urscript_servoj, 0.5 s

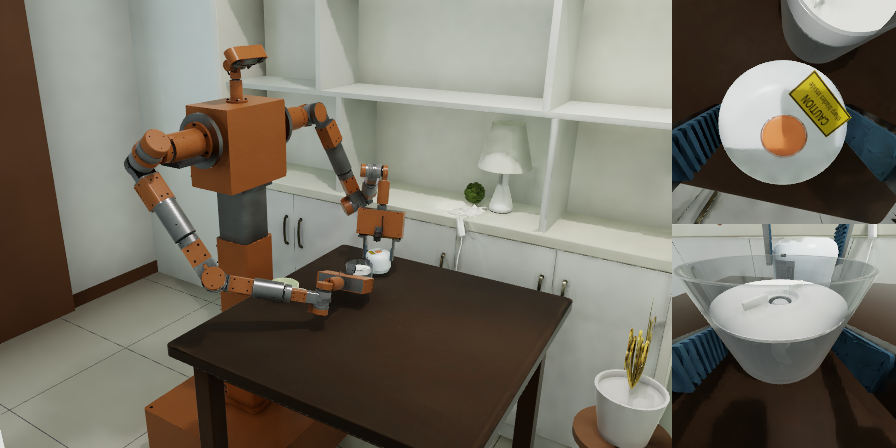R joints 131 -92 -142 -47 104 62 -93, 364 140 26, -19 92 -34, 98 20 0, 86. L joints -105 -72 130 -127 -33 112 15, 369 269 69, 5 -20 -98, -95 -31 1, 87. Camera 1332 -1416 890, -53 78 -34, 83 56 0
servoj([2.2866, -1.6042, -2.4725, -0.8180, 1.8165, 1.0851, -1.6232]) # right
rq_move(6) # right
servoj([-1.8292, -1.2490, 2.2690, -2.2216, -0.5813, 1.9605, 0.2704]) # left
rq_move(4) # left

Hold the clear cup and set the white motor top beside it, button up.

rq_move(46) # right
servoj([-1.8035, -1.2427, 2.2692, -2.1969, -0.5525, 1.9148, 0.2948]) # left
rq_move(41) # left
